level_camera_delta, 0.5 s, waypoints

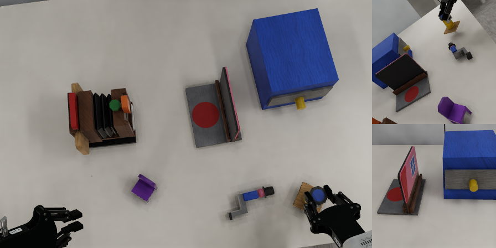R 239 830 86, -27 63 73, 95 4 32, 32. L -188 789 42, 73 57 38, -2 56 -83, 16. Camera 921, 0 97 26, 100 0 0

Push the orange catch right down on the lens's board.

R451485523486512521483 L491472564493483513499
